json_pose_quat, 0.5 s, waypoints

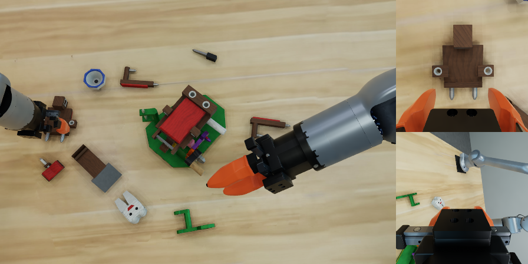R 210 -38 260, -25 84 -49, 16 53 83, 39. L 394 302 46, 10 -2 -99, -15 -99 0, 64. Camera 138 1 756, 30 -2 -95, -8 -100 0
{"right": {"position": [0.210, -0.038, 0.260], "rotation": [0.150, -0.009, -0.862, -0.484], "gripper": 0.039}, "left": {"position": [0.394, 0.302, 0.046], "rotation": [0.006, 0.996, -0.074, 0.050], "gripper": 0.064}}

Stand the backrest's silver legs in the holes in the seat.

{"right": {"position": [0.209, -0.038, 0.260], "rotation": [0.149, -0.008, -0.862, -0.484], "gripper": 0.040}, "left": {"position": [0.395, 0.301, 0.017], "rotation": [0.006, 0.996, -0.074, 0.049]}}
